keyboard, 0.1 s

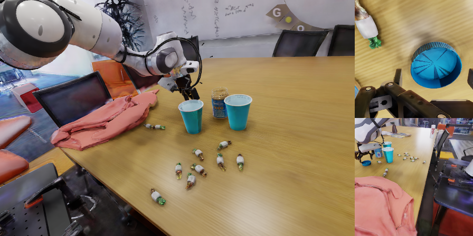R 9 383 780, 19 98 10, -47 0 89, 88. Camera 415, -9 50 86, 99 17 0

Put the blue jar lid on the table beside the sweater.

> f2
